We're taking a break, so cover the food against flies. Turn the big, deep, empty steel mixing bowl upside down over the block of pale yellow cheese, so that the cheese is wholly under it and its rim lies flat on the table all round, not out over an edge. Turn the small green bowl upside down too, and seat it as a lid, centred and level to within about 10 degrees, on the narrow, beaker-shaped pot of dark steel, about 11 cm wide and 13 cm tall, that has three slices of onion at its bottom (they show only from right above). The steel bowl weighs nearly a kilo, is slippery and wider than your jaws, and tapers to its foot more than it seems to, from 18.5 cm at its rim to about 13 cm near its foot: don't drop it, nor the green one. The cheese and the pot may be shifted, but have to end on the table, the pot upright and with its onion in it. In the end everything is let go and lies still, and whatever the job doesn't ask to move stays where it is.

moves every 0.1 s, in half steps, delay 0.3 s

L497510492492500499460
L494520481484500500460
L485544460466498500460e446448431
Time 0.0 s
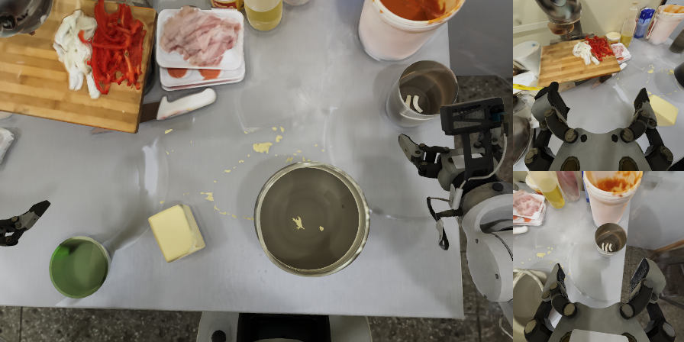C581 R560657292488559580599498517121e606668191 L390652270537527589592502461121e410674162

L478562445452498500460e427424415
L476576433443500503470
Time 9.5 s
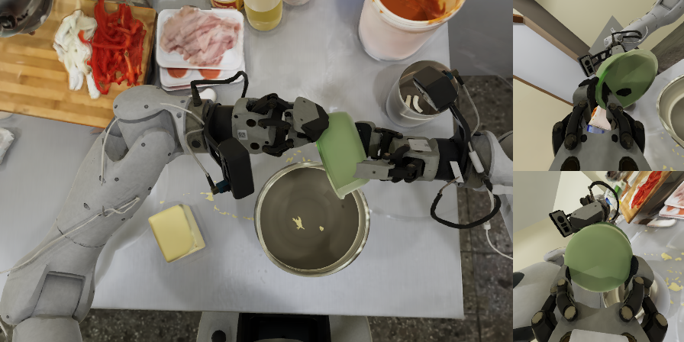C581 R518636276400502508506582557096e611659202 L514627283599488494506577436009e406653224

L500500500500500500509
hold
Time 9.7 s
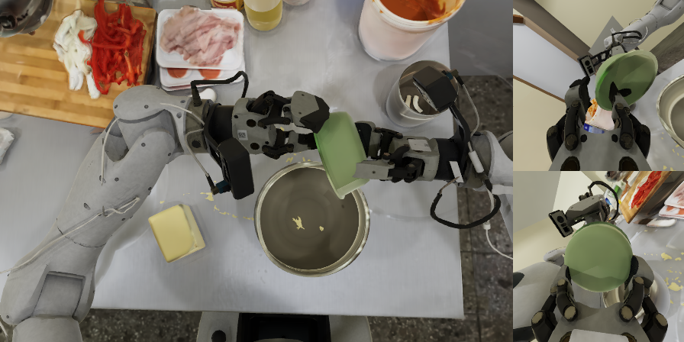C581 R518636276400502508506582557096e611659202 L514627283599488494506577436038e406653224

hold
hold
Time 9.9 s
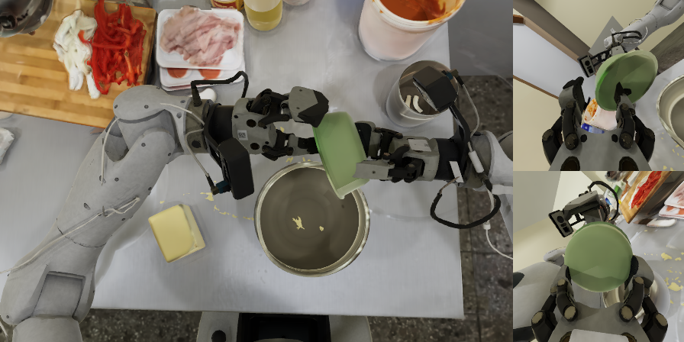C581 R518636276400502508506582557096e611659202 L514627283599488494506577436052e406653224

hold
L498502500
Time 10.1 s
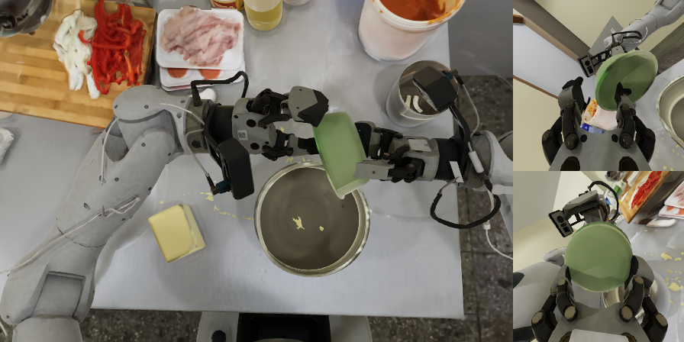C581 R518636276400502508506582557096e611659202 L514626282599488494506577436053e406653224

R502498500 L496502500
R510496503 L480504502500500500540
R517496506 L466506502500500500540
R535496514501504490490 L453514505498498504540e459480487
R546496519500508480490 L449518502495498505536e454476483
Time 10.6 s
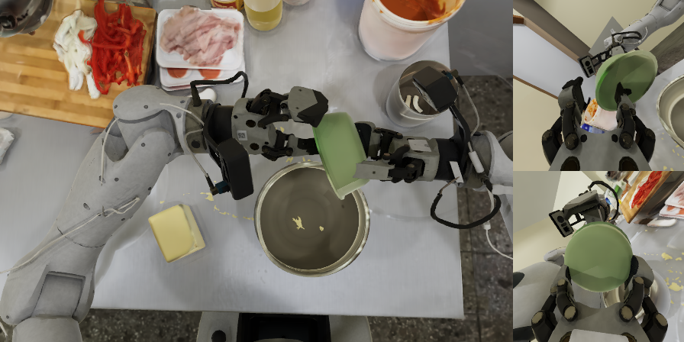C581 R518635276400502508506582556096e611659202 L514626282599487494506577437060e405653224

R561498527502514466490 L458522495491498509524
R569502530501516454490 L471526491489498511511
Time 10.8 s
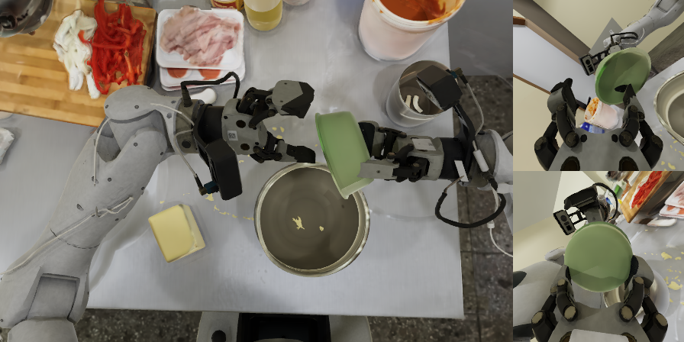C581 R520635277400503508507582556096e611658202 L510627282599487494506577436090e403652222

R573500533502518446490 L480528486487498511500
R573500533503520442490 L482528486484498512500e468478484
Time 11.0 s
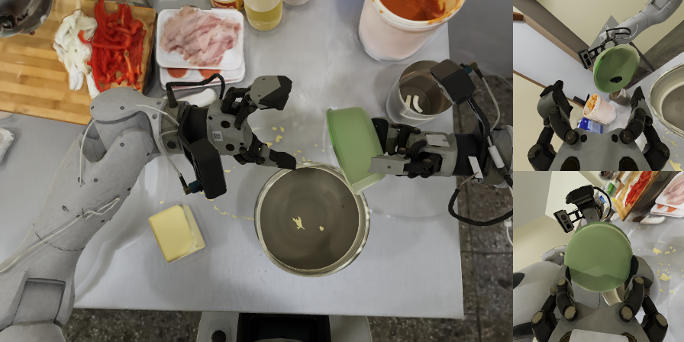C581 R525636279401512511516582555096e614654203 L505629282599490495505576435113e398650221

R575508533503522440490 L482530484484498512500e465472486
R575516533503520440490 L482532486486498515500
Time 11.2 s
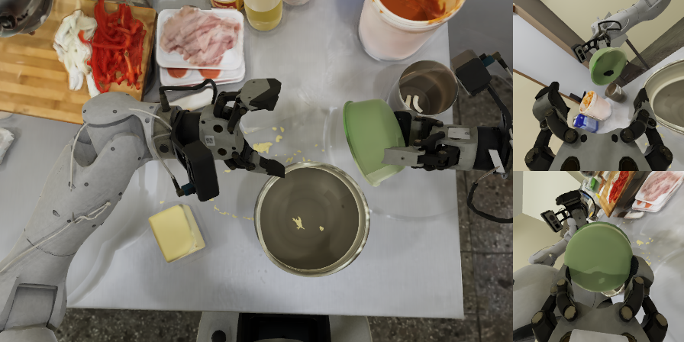C581 R532637282406530516534577553096e617648204 L502631281600493496502573431119e396649219

R573540533501520442490 L484530484486500515500
R572556535501520444490e513446510 L484530484486500513500
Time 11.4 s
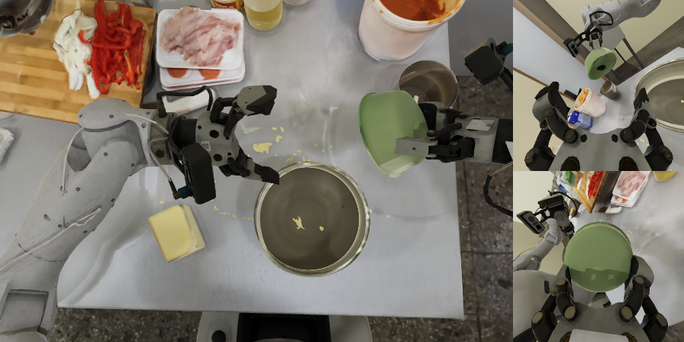C581 R540638285416550523554568550096e620642206 L500634280600497497500569427120e393647217

R571574530499520441490e511452509 L484530484484498512500e471468489
R577580531499520439490 L484530484484498512500e469462490
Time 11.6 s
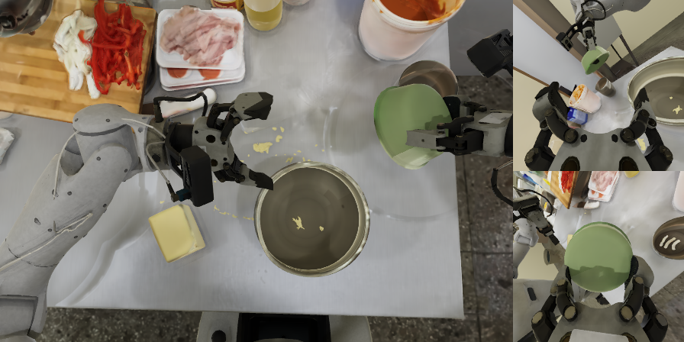C581 R548642289431567529571553545096e621636208 L499637278600502497497565424120e390645216

R564574524498516447490 L485528486488498513500
R552566522499514456490 L487524488489498511500
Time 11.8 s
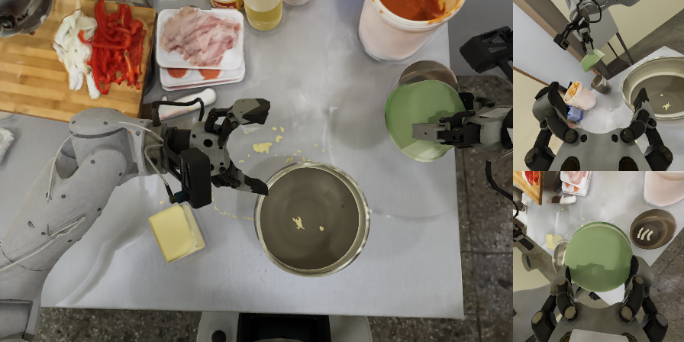C581 R555649292449580533584537539096e622632209 L497639276600506497495560421120e388644214

R533544514499510470490e499476512 L489516491491500507500
R519528508498506482490e501472508 L493514493493500505500e488474501
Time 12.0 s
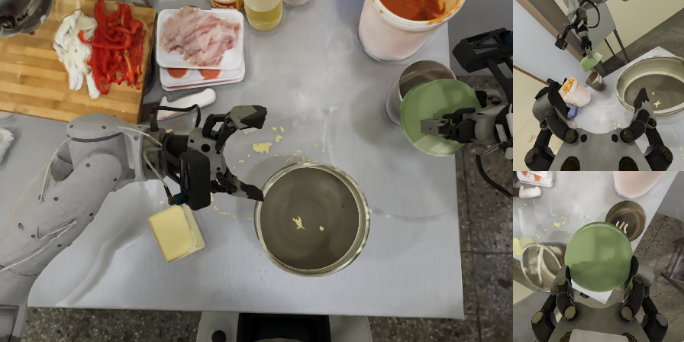C581 R563657295470588536593518532096e622629211 L496642275599510498493556418120e385640213

R517508508501504490490 L496508496e490476503
R509500505 L496504498
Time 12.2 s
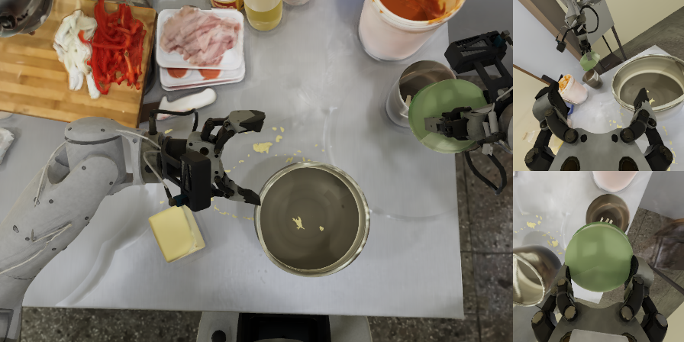C581 R568664297485592537596504528096e621628213 L495644274599513498491553416120e384639212

R504498500
R504500500
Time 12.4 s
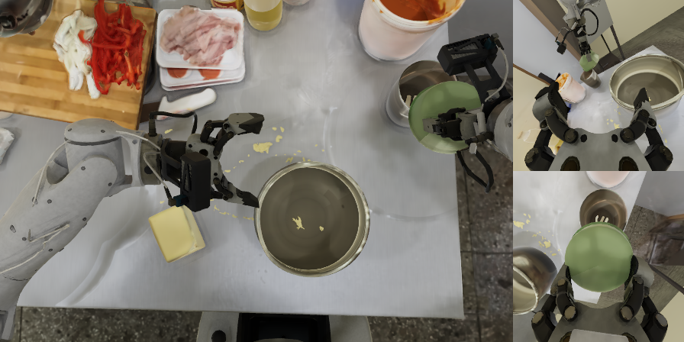C581 R570666298491593537596499526096e621626213 L494645273599515498491551414120e383637212

R504500500
hold
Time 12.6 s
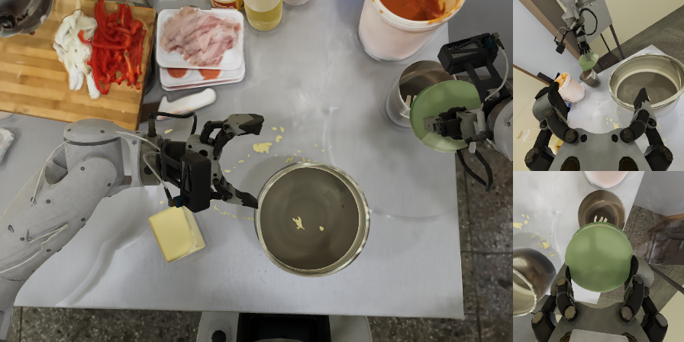C581 R570666298491593537596499526096e621626213 L494645273599515498490551414120e382636212

hold
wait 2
R499502512
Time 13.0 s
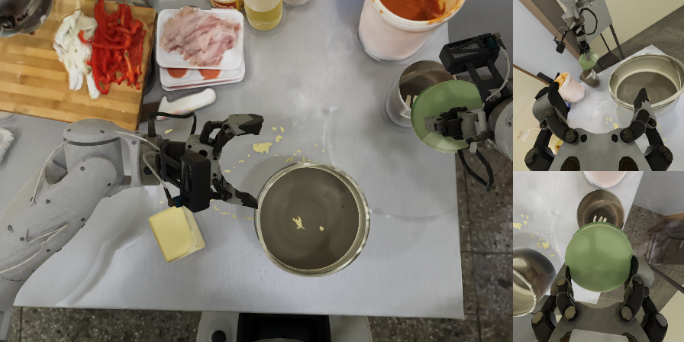C581 R570666298491593537597499526096e621626213 L494645273599515498490551414120e382636212

R495504522
R489510545500498504490
R485516563499498508490e475490539
R484520567499500508490e471486541
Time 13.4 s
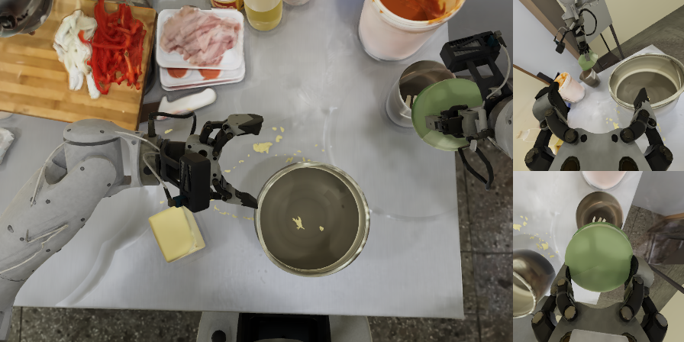C581 R570666300492592537597498525096e620626214 L494646273599515498490551414120e382636212

R489520563500500504490
R487526543
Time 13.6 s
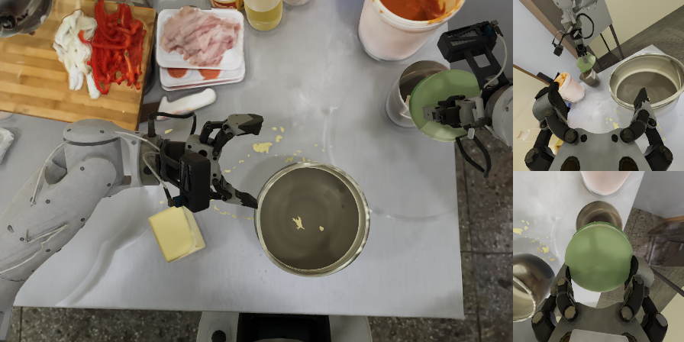C581 R569667305490592537596500526096e618626217 L494646273599515498490551414120e382636212

R490532521
R495532507
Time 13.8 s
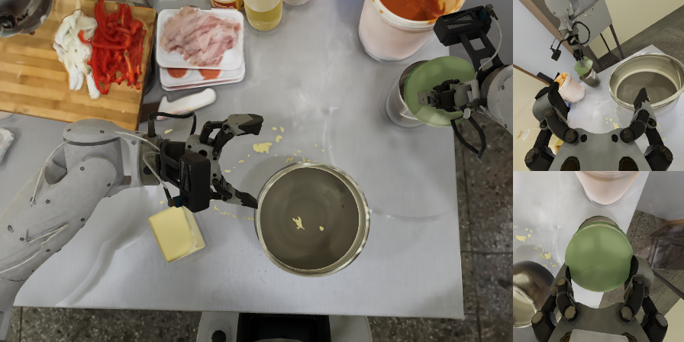C581 R568670313487592537596503526096e615625222 L494646273599515498490551414120e382636212

R498526502
R498520498e504490498
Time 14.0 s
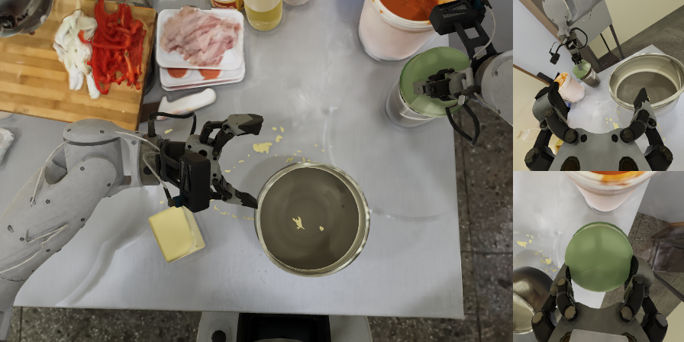C581 R567672315487592538596503526096e613625224 L494646273599515498490551414120e382636212

R498516498e504486498
R504508500
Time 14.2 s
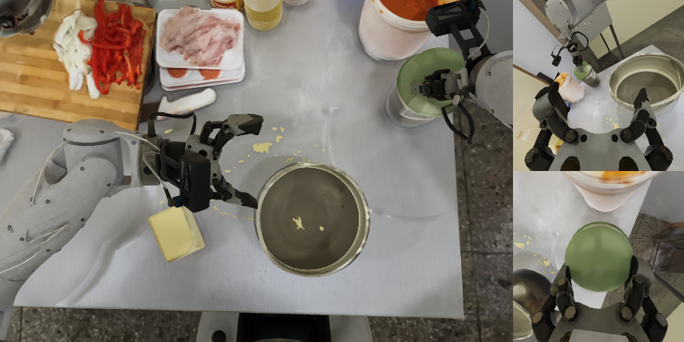C581 R567674316487592537596503526096e613626224 L494646273599515498490551414120e382636212

hold
hold
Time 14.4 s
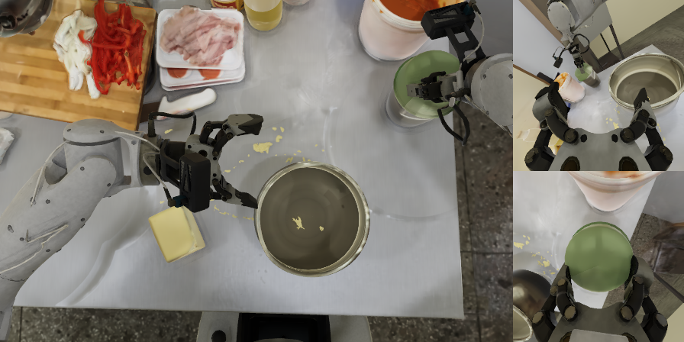C581 R566677316486592537596504527096e613626224 L494646273599515498490551414120e382636212

hold
hold
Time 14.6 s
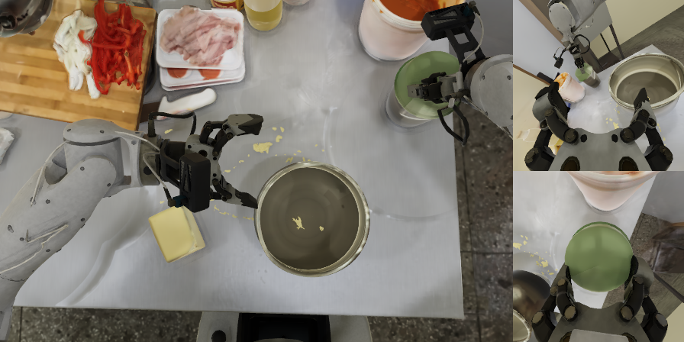C581 R567677316487592537596503527096e613625224 L494646273599515498490551414120e382636212

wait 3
R500500500500500502526
R500500500500500502526
R500500500500500500521
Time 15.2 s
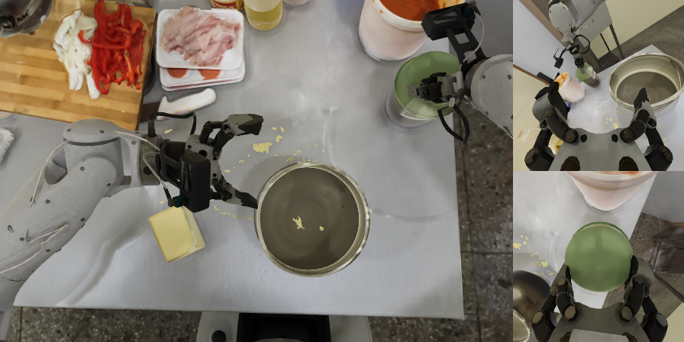C581 R567677316487592537596503526096e613625224 L494646273599515498490551414120e382636212

R500502498500500500505
hold
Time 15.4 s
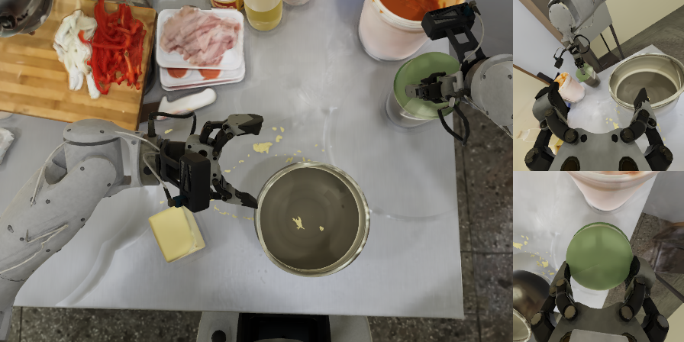C581 R567677316486592537596504526116e613625224 L494646273599515498490551414120e382636212

hold
hold
